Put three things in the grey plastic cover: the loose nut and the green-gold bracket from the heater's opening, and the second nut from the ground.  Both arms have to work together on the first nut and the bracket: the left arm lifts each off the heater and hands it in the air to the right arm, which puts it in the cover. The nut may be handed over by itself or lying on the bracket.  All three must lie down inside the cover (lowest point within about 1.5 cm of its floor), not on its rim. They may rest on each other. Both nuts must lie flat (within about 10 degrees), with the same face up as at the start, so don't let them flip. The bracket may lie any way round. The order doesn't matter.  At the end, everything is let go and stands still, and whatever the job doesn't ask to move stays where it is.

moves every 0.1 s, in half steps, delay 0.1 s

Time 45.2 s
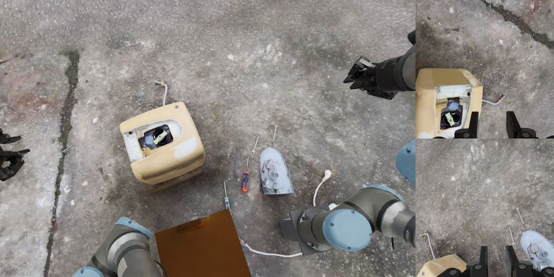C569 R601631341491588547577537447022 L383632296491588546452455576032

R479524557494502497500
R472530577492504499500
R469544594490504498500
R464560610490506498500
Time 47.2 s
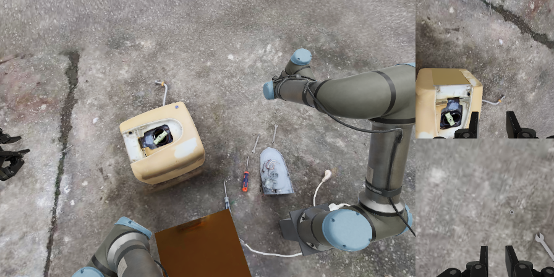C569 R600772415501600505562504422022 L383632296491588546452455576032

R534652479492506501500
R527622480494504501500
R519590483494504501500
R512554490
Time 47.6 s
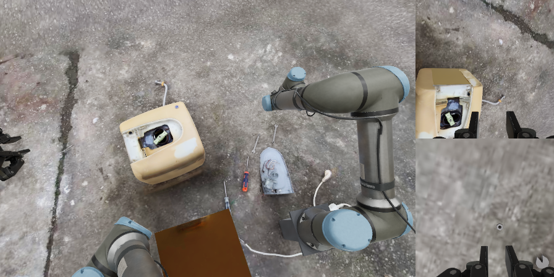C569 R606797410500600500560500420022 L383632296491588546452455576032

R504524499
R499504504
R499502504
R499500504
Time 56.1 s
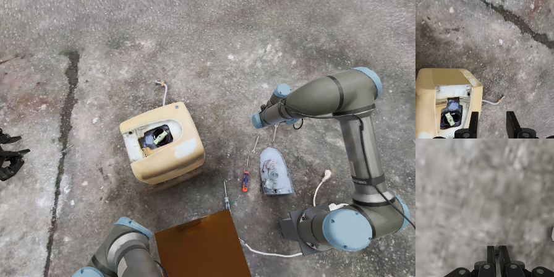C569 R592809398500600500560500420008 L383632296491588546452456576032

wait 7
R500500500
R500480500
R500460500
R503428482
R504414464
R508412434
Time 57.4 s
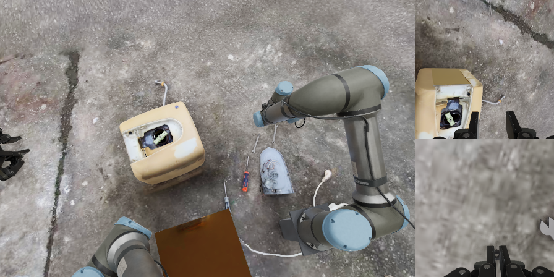C569 R593799395500600499560499420008 L383632296491588546452456576032

R509422420
R513430407
R513430407
R510440421
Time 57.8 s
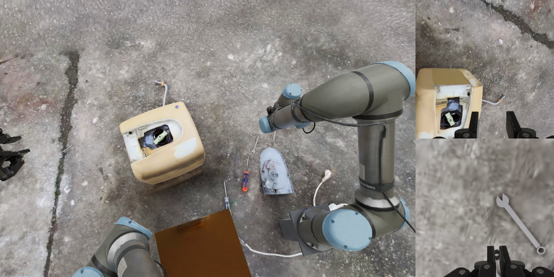C569 R595785379500600499560499420008 L383632296491588546452456576032

R506448434
R501472466
R500488486
hold
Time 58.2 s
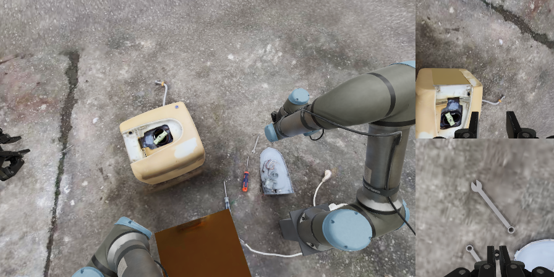C569 R596779371500600499560499420008 L383632296491588546452456576032

hold
R499506496
R500524476500502500492
R500548447500506500492
R503568415500510500492
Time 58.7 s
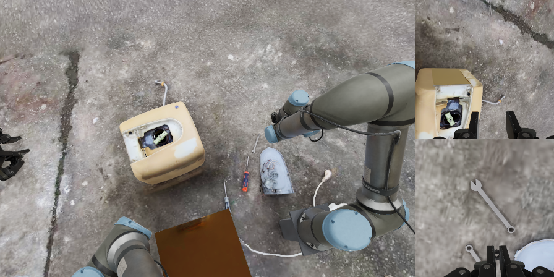C569 R596782368500600500559500419008 L383632296491588546452456576032

R507576394500514500492
R512574374500516500492
R517562365498516500492
R521546364498516500492
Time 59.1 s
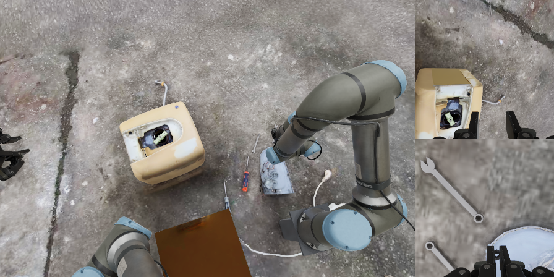C569 R597795347500600500551501414008 L383632296491588546452456576032

R525530370498514500492
R527516381500514500492
R524504399500512498492
R520496424500510498492
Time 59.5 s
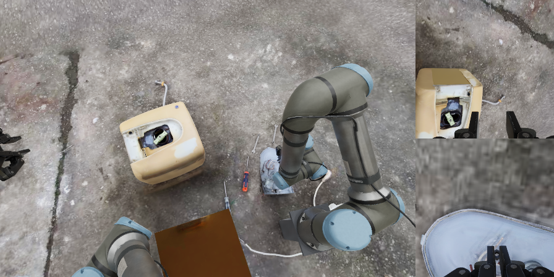C569 R602799325500600500543500410008 L383632296491588546452456576032

R513496454
R507498479
R503500492
hold
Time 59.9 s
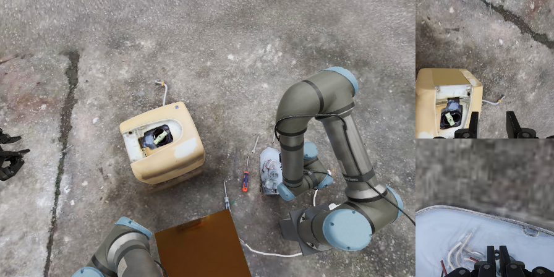C569 R603798320500600500541500409008 L383632296491588546452456576032

hold
hold
hold
R502512500
R506522499
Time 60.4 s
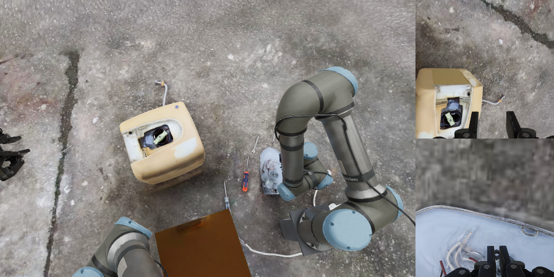C569 R604798319500600500541500409008 L383632296491588546452456576032

R506532501500502502492
R505532505
R499530506
R499526506
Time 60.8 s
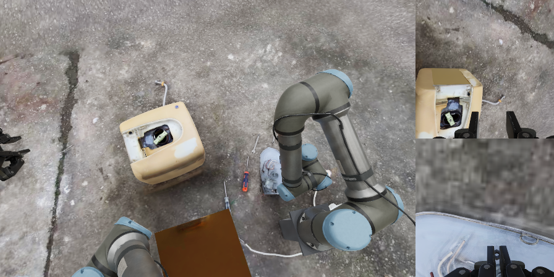C569 R605804319500600499540499408008 L383632296491588546452456576032

R497520506
R497516506
R495510505
R495508507
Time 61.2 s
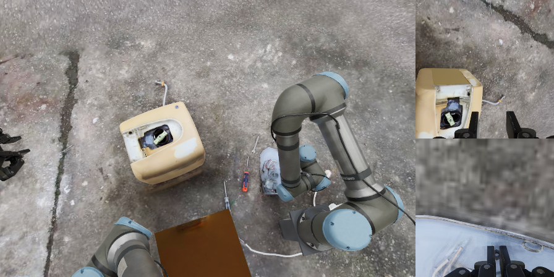C569 R605807319500600499540499408008 L383632296491588546452456576032

R495504507500500500514
R497502506500500500509
R497500506500500500509
R497500508
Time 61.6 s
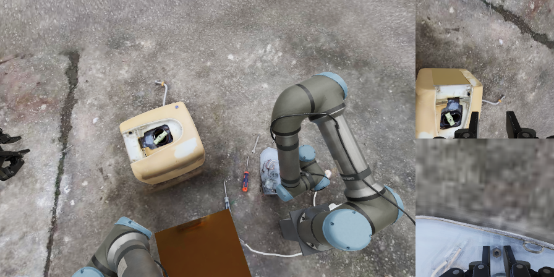C569 R605807318500600499540499408018 L383632296491588546452456576032

R497488508
R497478506
R499446504
R503424496
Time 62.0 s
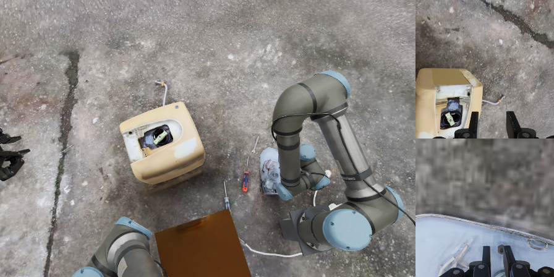C569 R604804320500600499540500408017 L383632296491588546452456576032

R502424498500500500532
R501444496500500500533
R501474496500500500531
R503488496500500500518
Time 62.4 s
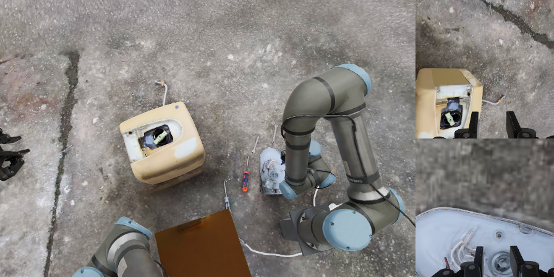C569 R604792320500600500540500408045 L383632296491588546452456576032

R503500496500500500505
R503500496
R501500496
R503500494
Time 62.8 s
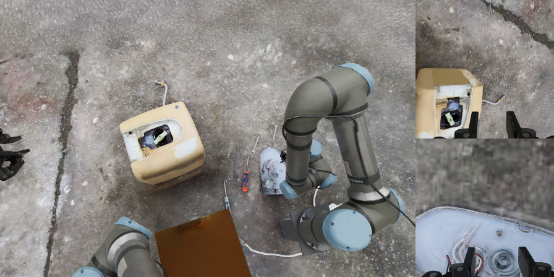C569 R604792320500600500540500408050 L383632296491588546452456576032

R503500496
hold
hold
hold
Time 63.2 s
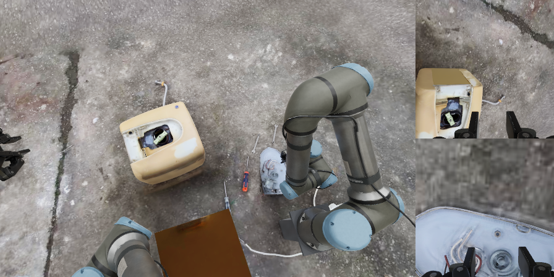C569 R605792320500600500540500408050 L383632296491588546452456576032

L499506508500500498500
L496522528499498494500
L495550556498496488500
L501582585497494481500
L515614608496492477500
L537642623494492475500
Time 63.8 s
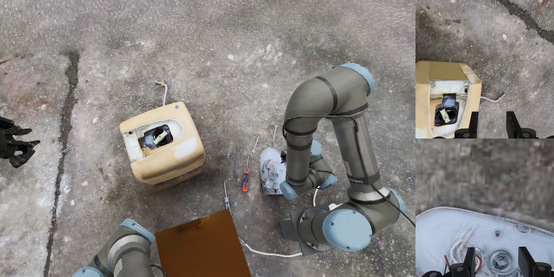C569 R605792320500600500540500408050 L383644310498589545445462575032

L567666628490490474500
L598686625488490474500
L629698609486488473500
L653702585484488475500
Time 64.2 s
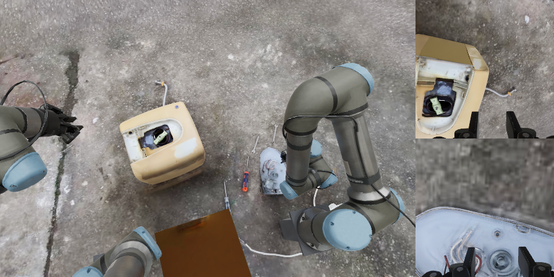C569 R605792320500600500540500408050 L396672330509591540437474573032

L668698555481488477500
L668686526481488481500
L658666503482490483500
L634638487486490488500
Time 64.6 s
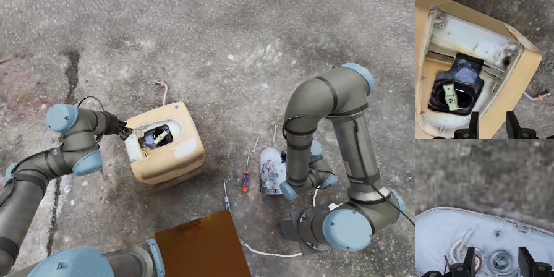C569 R605792320500600500540500408050 L428711340520593530428493569032

L604602480489494492500
L566564482493496495500
L530528491
L507508497
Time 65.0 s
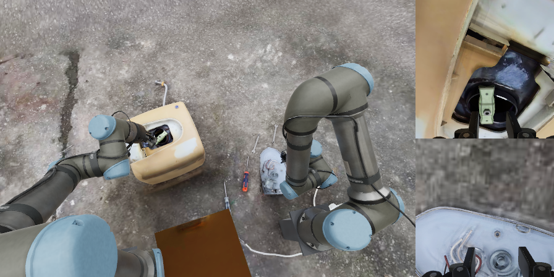C569 R605792320500600500540500408050 L442724337523594525426500567032

hold
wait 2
L502520500
L502558498
L505574497
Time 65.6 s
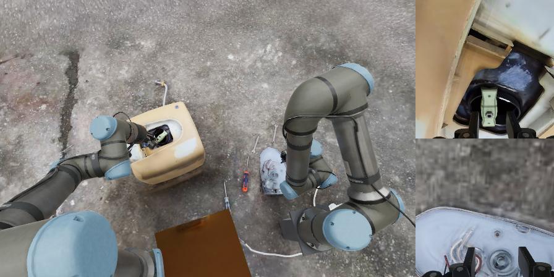C569 R605792320500600500540500408050 L443728337523594526426500567032

L503550496
L502514498
hold
hold
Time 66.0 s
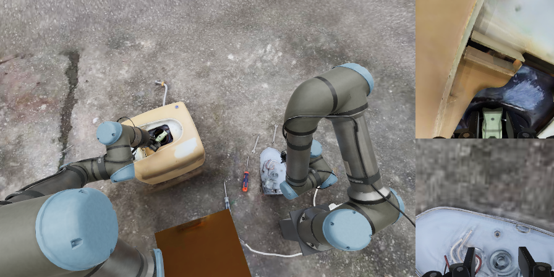C569 R605792320500600500540500408050 L443734336523594525426500567032

hold
L500500500500502502500
hold
L498500502
hold
L498500502
L500502500
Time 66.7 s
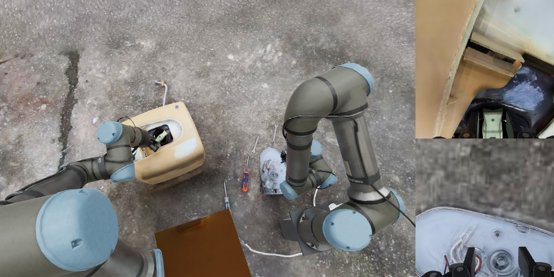C569 R605792320500600500540500408050 L443734336523594525426500568032

hold
hold
L500504500
L500504500
hold
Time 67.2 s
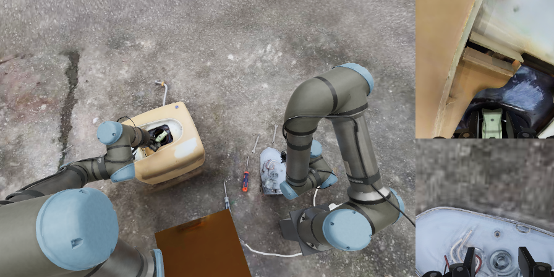C569 R605792320500600500540500408050 L443735336523594525426500568032

L500502500
hold
hold
hold
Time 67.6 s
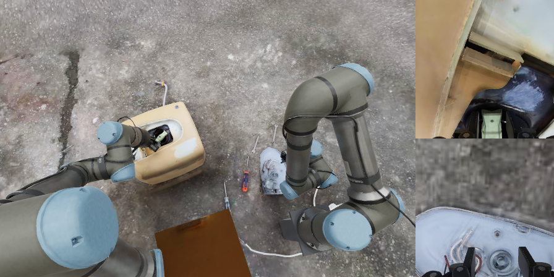C569 R605792320500600500540500408050 L443735337523594525426500568032

hold
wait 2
L500500500500500500468
L500500500500498500468
L500500500500498500470
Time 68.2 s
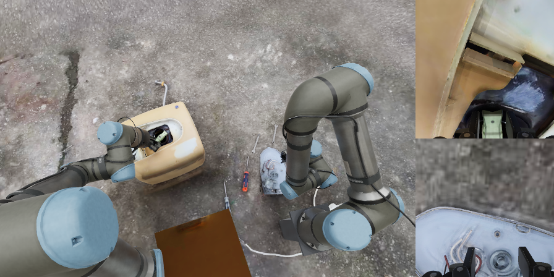C569 R605792320500600500540500408050 L443735337523594525426500568026

L500500500500498500479
L500500500500500500479
L500500500500500500479
L500486500
L502472500
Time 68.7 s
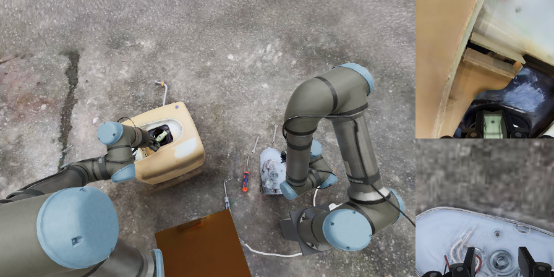C569 R605792320500600500540500408050 L443735336523594525426500567021

L516446502
L532428503
L562420502502504500490
L585424501502506500490
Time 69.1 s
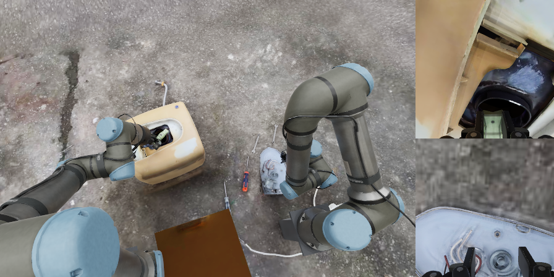C569 R605792320500600500540500408050 L448724336523594525426500568021

L601428500502512500490
L603428500502514500490
L601428500502516500490
L601428500500516498490
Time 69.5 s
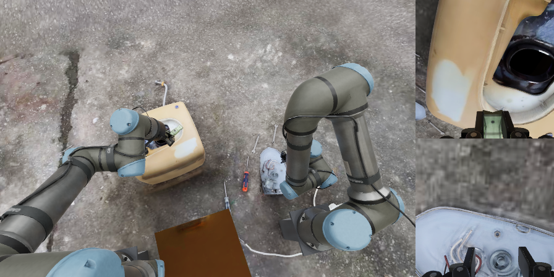C569 R605792320500600500540500408050 L467712336525594523432500574021

L602428498500516498490
L604428498500516500490
L606428498502516500490
L603426500502516500490
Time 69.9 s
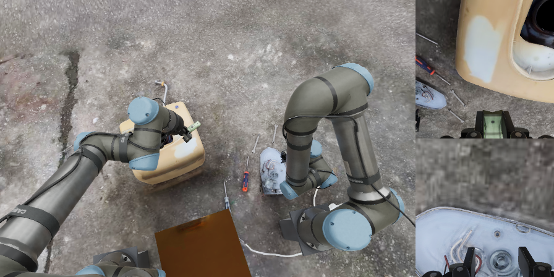C569 R605792320500600500540500408050 L485700335527594520440500580021

L597432499502514498490
L591438498500514500490
L571452499500510500490
L557462501500508500490
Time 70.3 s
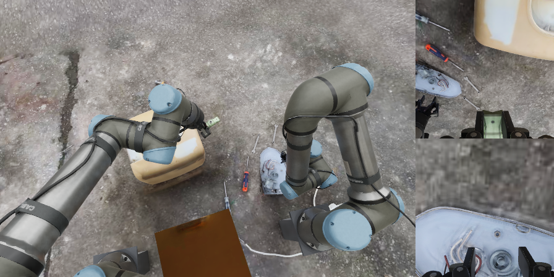C569 R605792320500600500540500408050 L502689335529594518448500585021

L528480500
L512490500
hold
hold
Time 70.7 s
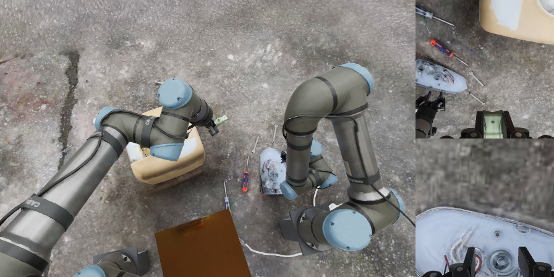C569 R605792320500600500540500408050 L506686334529594517449500586021

R496500501
R488500510
R474498524500498502500
R457494542499498504500
R443488554499498506500
R429480564499498506500
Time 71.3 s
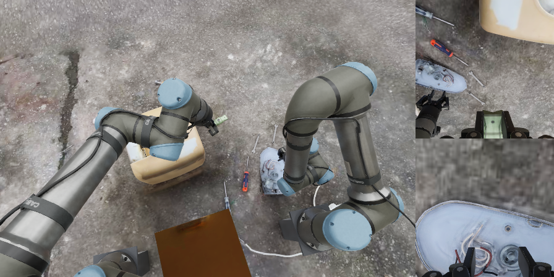C569 R599791325498600499541500409050 L505686335529594518449500586021

R417470574499498508500
R402458580499496508500
R392444584498496510500
R383426585498496510500
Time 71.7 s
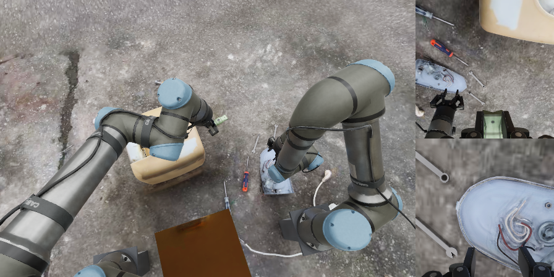C569 R585786337494600498542500409050 L505686335529594518449500586021

R377406584496498510500
R372386577496496510500
R368368568496496512500
R370350556496496512500
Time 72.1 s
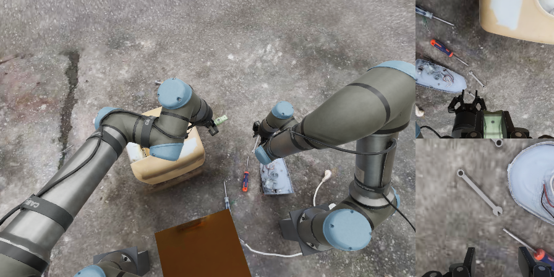C569 R560766352488599495545501411050 L505686335529594518449500586021

R373334545496496512500
R382320530496496510500
R393312513496496510500
R403306497494496509500
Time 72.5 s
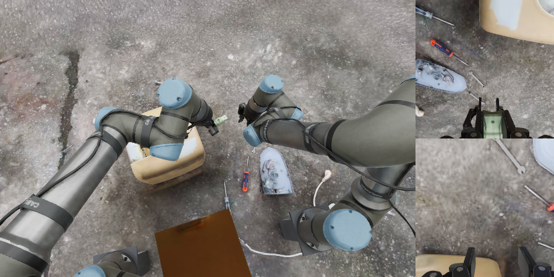C569 R539735358482598492546501411050 L505686335529594518449500586021

R418306483494496509500
R431310473494496509500
R447318463497496508500
R458334457497496508500
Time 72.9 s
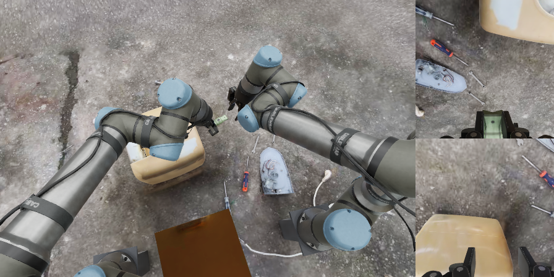C569 R526701354477596487549500413050 L505686335529594518449500586021

R471350453497496506500
R481372456495498505500
R488394462
R491422470497498504500
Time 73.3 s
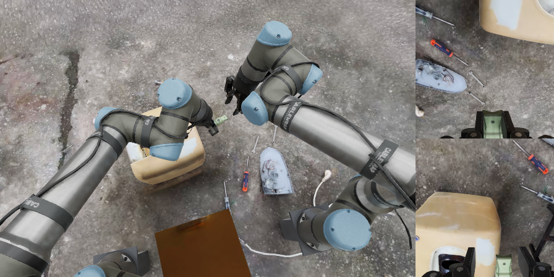C569 R522677346474595485550499413050 L505686335529594518449500586021

R495452481
R497478491
R498492498
R496496499
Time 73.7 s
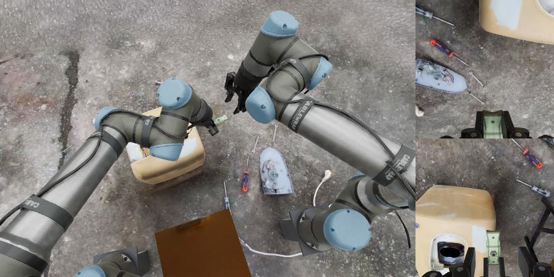C569 R522671344474595484551499414050 L505686335529594518449500586021

R498496500
R498496500
hold
hold
hold
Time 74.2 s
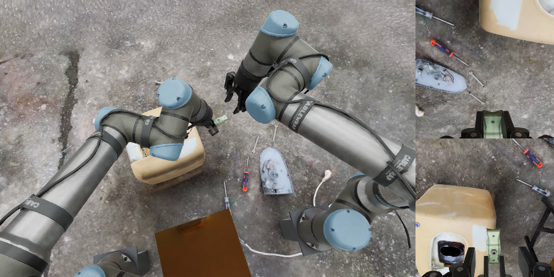C569 R522671344473595484551500414050 L505686335529594518449500586021

hold
R488532496
R468592485
R465622476500498500500
R481586481
R497532493
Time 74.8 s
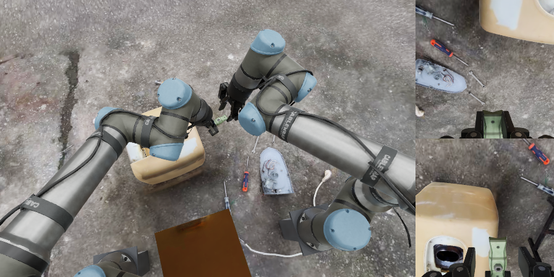C569 R516685341473595485552501414050 L505686335529594518449500586021

R504508499
R504508499
R504506499
R502506498
R502506498
R502504498
hold
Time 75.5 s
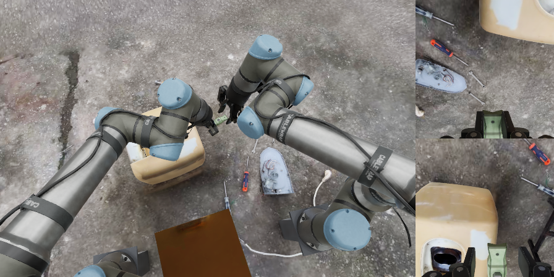C569 R516686341473595484552500414050 L505686335529594518449500586021

hold
hold
R500502500500500498460
R500500500500500498460
R500500500500500500460
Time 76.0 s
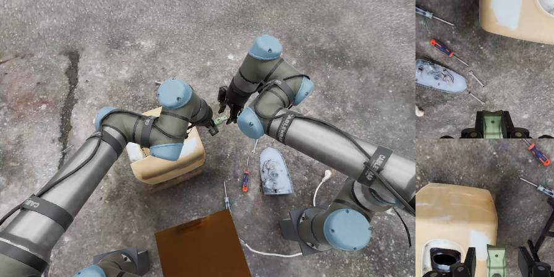C569 R517686341474595484552500414032 L505686335529594518449500586021

R498496502500500502468
R498496502500500502478
R498498500500500500478
R498498500500500500478
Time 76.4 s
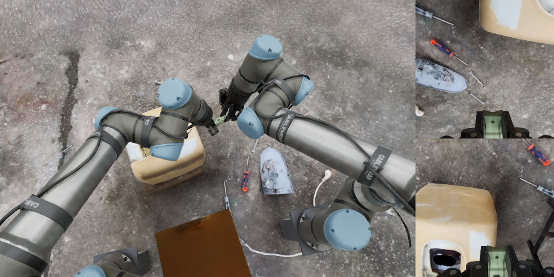C569 R517686341474595484551500414022 L505686335529594518449500586022

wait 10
L502502500500500500529
L502502500500500500529
L502500500500500500529
L500502500500502500519
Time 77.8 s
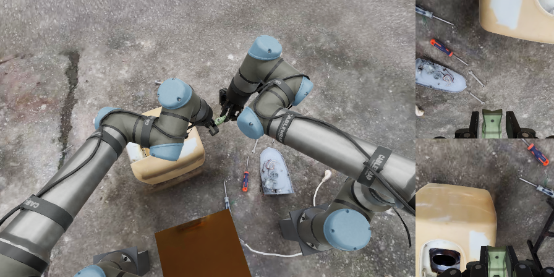C569 R517686341474595484552500414022 L506686335530594518449500586043

L491492494500502500507
L481482489
L459454475
L444434467
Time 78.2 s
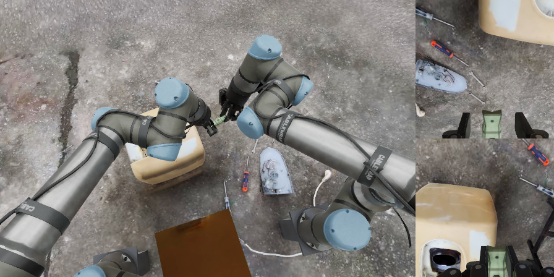C569 R516686341474595484551500414022 L503683333530594517450500586050

L444434467
L458450473
L478476484
L491490493
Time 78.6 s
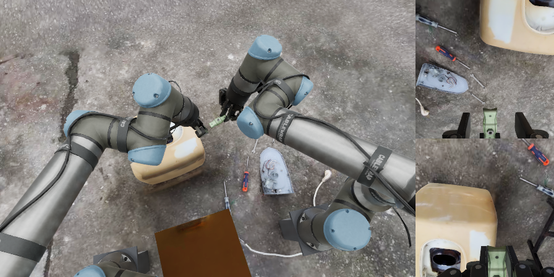C569 R516686341474595484551500414022 L494673328530594518450500586050

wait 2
R503508505
R507528517500502500490
R516560537500506500490
R530598553500510500490
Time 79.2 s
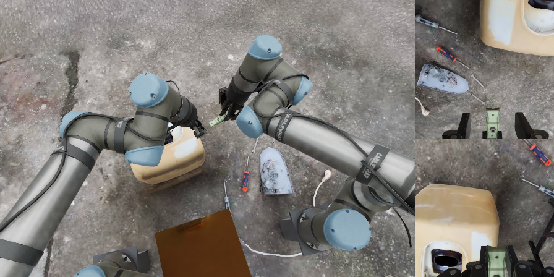C569 R517690344473595485550501414022 L494673328530594518450500586050

R547630564498512500490
R562656569498514500490
R582674568498516498490
R602688561500518498490
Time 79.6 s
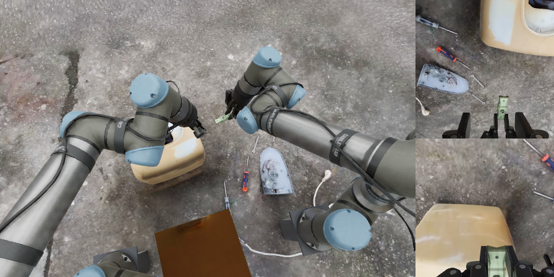C569 R527715357472595487543500410022 L494673328530594518450500586050

R622696550498520498490
R637700532498520500490
R648698509498520500490
R656688488500520500490
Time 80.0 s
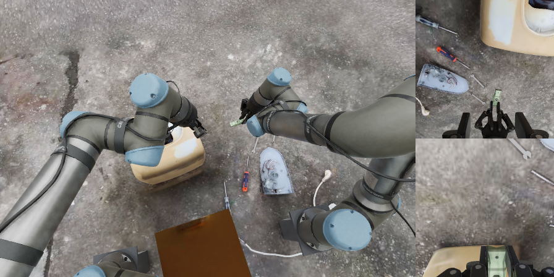C569 R550750365471595491531500405022 L494673328530594518450500586050

R655674466498520500490
R652656449498520500490
R642640431498520500490
R630618423498518500490
